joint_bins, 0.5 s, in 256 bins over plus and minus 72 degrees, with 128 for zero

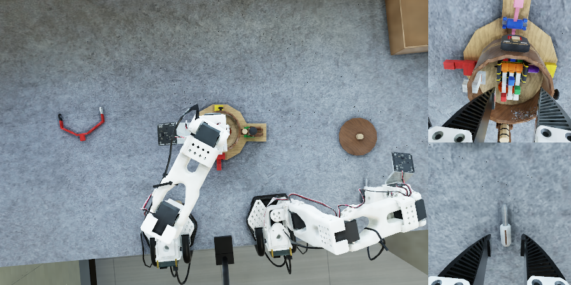R joints 86 13 7 70 -12, 16 -333 27, 0 0 -100, -17 -99 0, 23. L joints 33 8 -10 89 34, 188 -7 85, 3 -5 -100, 100 -4 4, 34. Camera 156 -9 696, 1 1 -100, -10 -100 -1

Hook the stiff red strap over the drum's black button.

128 128 128 128 128 51 77 137 110 131 143 54
